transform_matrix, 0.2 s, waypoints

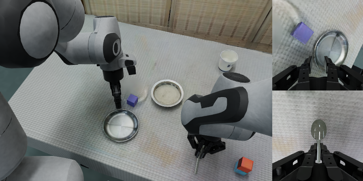R 293 -144 47, -34 -1 -94, -1 -100 1, 7. L 388 203 61, -39 -23 -89, -77 -44 46, 28. Camera -5 1 812, 52 17 -84, 32 -95 1
right matrix: 0.940 -0.005 -0.342 0.293 -0.008 -1.000 -0.006 -0.144 -0.342 0.009 -0.940 0.047; gripper: 0.007
left matrix: 0.498 -0.773 -0.394 0.388 -0.867 -0.442 -0.229 0.203 0.003 0.456 -0.890 0.061; gripper: 0.028

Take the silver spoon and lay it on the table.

right matrix: 0.947 -0.016 -0.320 0.291 -0.018 -1.000 -0.003 -0.143 -0.319 0.009 -0.948 0.033; gripper: 0.000
left matrix: 0.495 -0.775 -0.393 0.387 -0.869 -0.440 -0.227 0.203 0.003 0.454 -0.891 0.061
